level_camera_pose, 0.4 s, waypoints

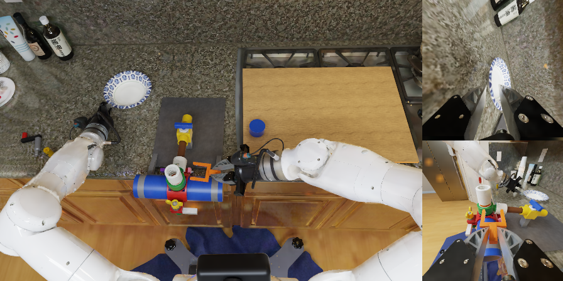R -45 857 371, -86 50 14, 16 0 99, 13. L -437 967 688, -4 47 88, 29 -84 46, 24. Camera 1031, -6 87 49, 100 7 0
R489714343414550514516500599013 L391742422496547588529416546024

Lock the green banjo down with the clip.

R485714340414550509510499600000
